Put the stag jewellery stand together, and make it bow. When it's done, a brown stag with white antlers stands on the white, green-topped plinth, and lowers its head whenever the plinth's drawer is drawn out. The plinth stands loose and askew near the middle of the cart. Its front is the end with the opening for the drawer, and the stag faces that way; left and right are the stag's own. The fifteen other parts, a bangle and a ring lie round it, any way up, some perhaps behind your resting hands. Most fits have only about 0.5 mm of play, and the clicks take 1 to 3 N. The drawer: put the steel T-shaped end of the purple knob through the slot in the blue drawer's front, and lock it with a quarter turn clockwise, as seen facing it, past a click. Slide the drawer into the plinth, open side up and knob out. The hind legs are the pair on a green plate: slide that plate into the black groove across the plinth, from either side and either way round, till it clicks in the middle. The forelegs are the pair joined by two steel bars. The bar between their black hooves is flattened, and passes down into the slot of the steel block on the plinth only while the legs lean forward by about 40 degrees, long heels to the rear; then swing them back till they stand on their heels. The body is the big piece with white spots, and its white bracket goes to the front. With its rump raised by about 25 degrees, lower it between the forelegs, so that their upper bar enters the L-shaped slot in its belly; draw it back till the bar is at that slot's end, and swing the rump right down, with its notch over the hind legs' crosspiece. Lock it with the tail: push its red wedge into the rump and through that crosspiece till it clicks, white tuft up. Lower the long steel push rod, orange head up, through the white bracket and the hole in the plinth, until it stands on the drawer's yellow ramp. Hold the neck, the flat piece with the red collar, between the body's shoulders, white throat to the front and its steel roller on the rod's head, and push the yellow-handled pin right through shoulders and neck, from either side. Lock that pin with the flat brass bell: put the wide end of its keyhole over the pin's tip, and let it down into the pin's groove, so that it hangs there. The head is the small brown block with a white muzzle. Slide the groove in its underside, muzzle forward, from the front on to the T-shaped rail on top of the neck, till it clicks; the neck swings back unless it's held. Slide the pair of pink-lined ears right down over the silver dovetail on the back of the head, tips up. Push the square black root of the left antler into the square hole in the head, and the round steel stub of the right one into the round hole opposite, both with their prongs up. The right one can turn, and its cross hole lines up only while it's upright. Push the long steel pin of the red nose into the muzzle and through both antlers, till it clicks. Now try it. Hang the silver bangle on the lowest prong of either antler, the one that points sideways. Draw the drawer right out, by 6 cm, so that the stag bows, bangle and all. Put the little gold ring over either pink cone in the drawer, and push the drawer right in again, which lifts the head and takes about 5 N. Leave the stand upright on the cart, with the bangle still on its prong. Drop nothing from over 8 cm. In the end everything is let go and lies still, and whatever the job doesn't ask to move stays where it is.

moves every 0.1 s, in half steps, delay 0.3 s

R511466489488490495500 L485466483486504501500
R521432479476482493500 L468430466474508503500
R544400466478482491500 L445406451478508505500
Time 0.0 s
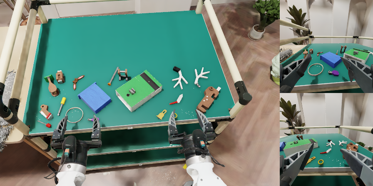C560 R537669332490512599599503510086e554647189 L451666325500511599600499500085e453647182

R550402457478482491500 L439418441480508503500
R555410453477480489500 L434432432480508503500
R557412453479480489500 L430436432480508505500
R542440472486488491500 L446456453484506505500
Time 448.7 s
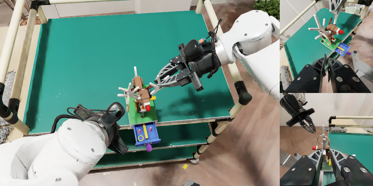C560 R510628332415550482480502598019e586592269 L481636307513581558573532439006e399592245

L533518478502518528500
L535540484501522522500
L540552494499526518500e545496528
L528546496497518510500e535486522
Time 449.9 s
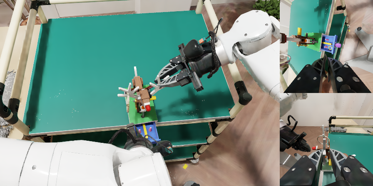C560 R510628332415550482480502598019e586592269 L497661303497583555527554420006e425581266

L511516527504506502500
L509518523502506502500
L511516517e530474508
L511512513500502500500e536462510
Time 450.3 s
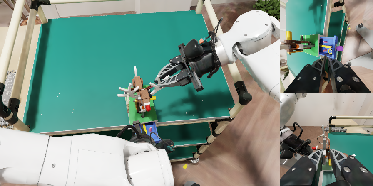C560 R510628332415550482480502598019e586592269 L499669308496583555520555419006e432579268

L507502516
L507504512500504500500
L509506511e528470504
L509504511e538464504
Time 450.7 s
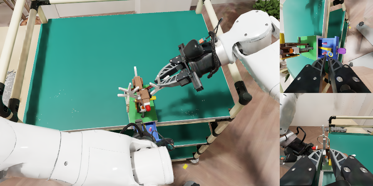C560 R510628332415550482480502598019e586592269 L499673311496583555517555418006e437576270

L509498515502502500500
L508498508
L508496504e510490501
L508494502e508490500
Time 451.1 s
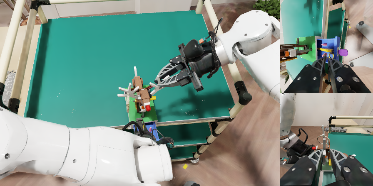C560 R510628332415550482480502598019e586592269 L500676312496584555515555418006e441572271

L508492502
L510494501
L510494501
L508494500
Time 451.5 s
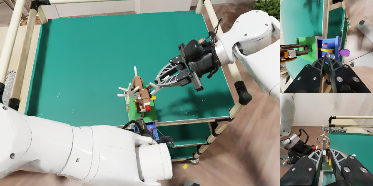C560 R510628332415550482480502598019e586592269 L500676313496583555514555418006e443571271

L504496500
hold
hold
hold
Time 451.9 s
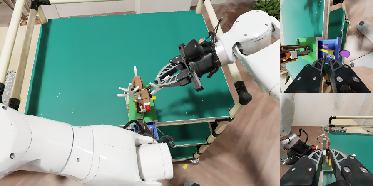C560 R510628332415550482480502598019e586592269 L500675313497583555515555418006e443571271

L504508500506496500500
L508514502510490499500
L510520499504490494500
L506516502499490490500e514500501
L502512506495490488500e506486500
L495506510492494492500
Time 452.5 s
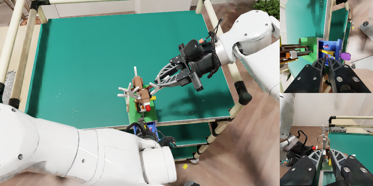C560 R510628332415550482480502598019e586592269 L501677314495581559519558421006e445573271

L494506508488496493500
L493504510488496493500
L495502510486498493500
L494504508486500495500
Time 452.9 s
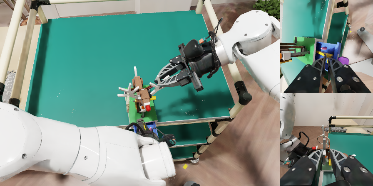C560 R510628332415550482480502598019e586592269 L503679314499584554528552419006e445573271

L491504510486500497500
L492506506486500497500
L492504508486500497500
L490506505486502499500e508482498
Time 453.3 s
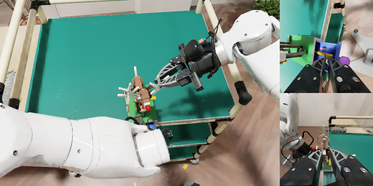C560 R510628332415550482480502598019e586592269 L502680314502590544530542414006e443571271

L490502507492502502500e510484499
L494500508
L496502502
L496502500
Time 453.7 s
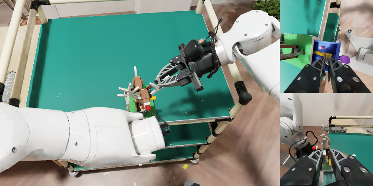C560 R510628332415550482480502598019e586592269 L502681314505594535530532410006e443569270

L496502500
L496502500
hold
hold
hold
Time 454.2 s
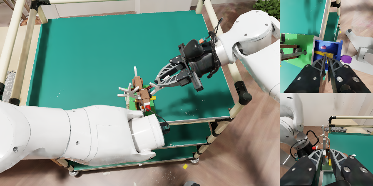C560 R510628332415550482480502598019e586592269 L501681315504594534529532410006e443569270

hold
L498502500496502500500
L498504498492504502500
L496504504490504501500
L496506502490506501500
L496504504492504502500
L500504500492502500500e516490501
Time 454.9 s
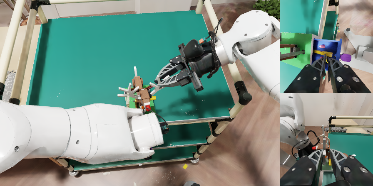C560 R510628332415550482480502598019e586592269 L501682314504595530527528408006e444568270

L500504502494502500500e514490501
L498504504494502500500
hold
hold
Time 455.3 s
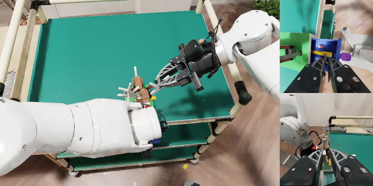C560 R510628332415550482480502598019e586592269 L500683314505597524525523406006e446567271

hold
hold
L500502498500500500495
L500502498500500500495
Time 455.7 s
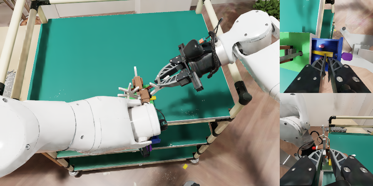C560 R510628332415550482480502598019e586592269 L500684315505597523524521405006e447567271

hold
hold
hold
L500500498498500500505
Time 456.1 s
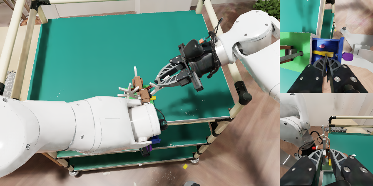C560 R510628332415550482480502598019e586592269 L500684315505597523524521405002e447567271

hold
hold
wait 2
L500496500504500500500
L500492500506498500500
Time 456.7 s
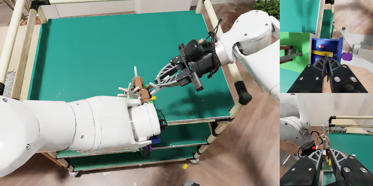C560 R510628332415550482480502598019e586592269 L500684315505597522524520405002e447567271

L500492500512498505500
L502490502518500507500
L508490500522504507500
L508490498522504509500
L506492496519506513500e530494500
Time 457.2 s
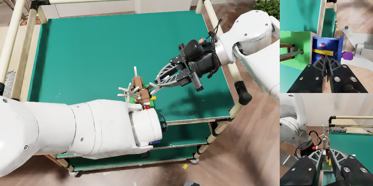C560 R510628332415550482480502598019e586592269 L499683315502596529525527407002e447567271

L508492498519508513500e536492500
L504492502519512515500
L502492502517512515500
L502492502515514517500
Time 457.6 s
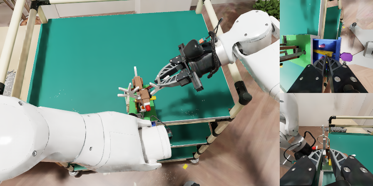C560 R510628332415550482480502598019e586592269 L500682315496590543519543412002e451567271

L504494502513516519500
L504492502511518519500e546484492
L504492504509518519500e547480490
L502490506505518518500
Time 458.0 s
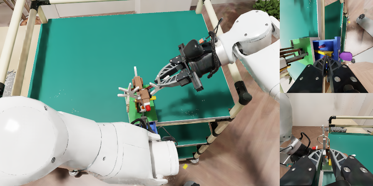C560 R510628332415550482480502598019e586592269 L500681315490584554505555416002e457566270

L502492506503518518500
L501490510503520518500
L502490508503520518500
L502490508501518516500
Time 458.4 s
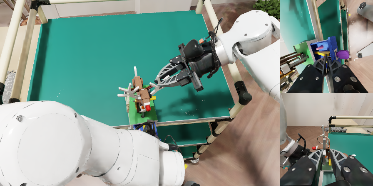C560 R510628332415550482480502598019e586592269 L501680315486580559486557419002e465564269

L502492506499520516500
L502490508499520518500
L502490508497518518500
L503490510497520516500
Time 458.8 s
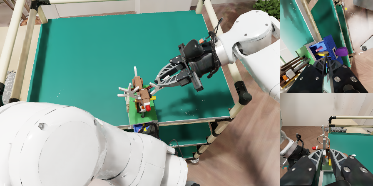C560 R510628332415550482480502598019e586592269 L501679315485578561468554422002e470562267

L501490512497520516500
L500490508497518518500e510492495
L503490510495520516500e504494496
L506494506493518514500
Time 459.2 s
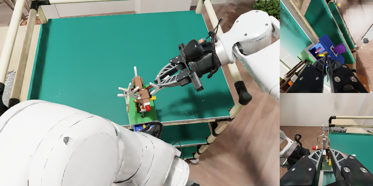C560 R510628332415550482480502598019e586592269 L501679315484578560451546426002e476559265

L501492510495518516500
L503492510493520516500e502494498
L503490510493518514500e490496503
L504492506491516512500
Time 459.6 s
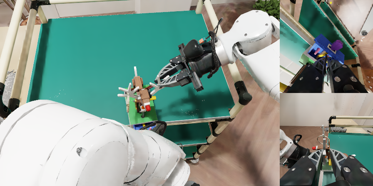C560 R510628332415550482480502598019e586592269 L501679315483579558435535432002e479557263

L506494506491518514500
L503490512493520514500e496496500
L503490512491520514500e484498507
L504496506487516509500
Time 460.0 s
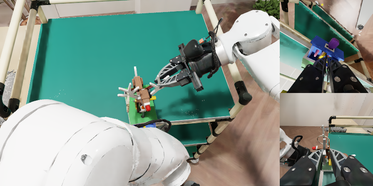C560 R510628332415550482480502598019e586592269 L501678316482582555423523440002e480556262

L506494508489518509500
L501490512489518511500
L503490512487520509500e471502512
L503490516486518503500e451504521
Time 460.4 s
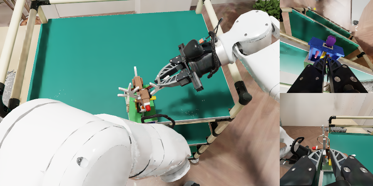C560 R510628332415550482480502598019e586592269 L502678316481584551414511451002e479555263

L503496512482514497500
L503494512490508497500
L501494510e486502505
L502496506e490504505
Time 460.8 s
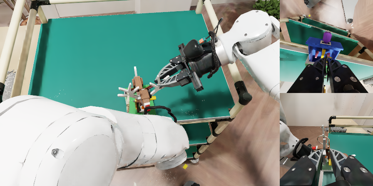C560 R510628332415550482480502598019e586592269 L502677318483588544407501463002e475555264

L504498502
L504496502
L502496504
L502496504
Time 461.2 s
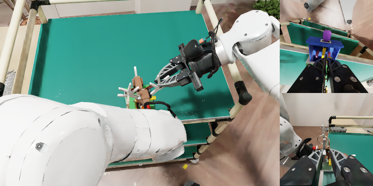C560 R510628332415550482480502598019e586592269 L502677319484590542406500465002e473555265

L502496504
hold
hold
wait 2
L500504500
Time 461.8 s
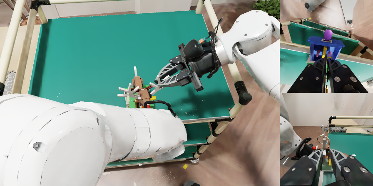C560 R510628332415550482480502598019e586592269 L502676319485590542406501465002e472555265

L500508498
L498510496
L498510498e475520515
L498512498e469524516
L502514494
L502512496
L500510498
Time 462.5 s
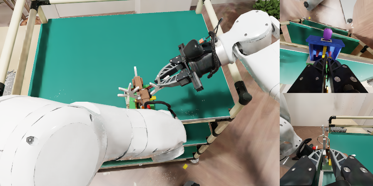C560 R510628332415550482480502598019e586592269 L502677320484589543406500466002e470557266

L500508498e488514507
L500504498e488510505
L500504496
hold
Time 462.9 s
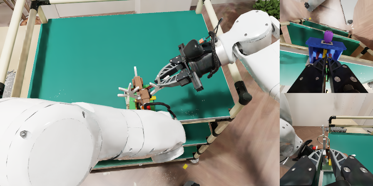C560 R510628332415550482480502598019e586592269 L502679319485589542406500465002e468559267

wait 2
L500500500500500500490
hold
L500500502500500500514
L500500502500500500507
hold
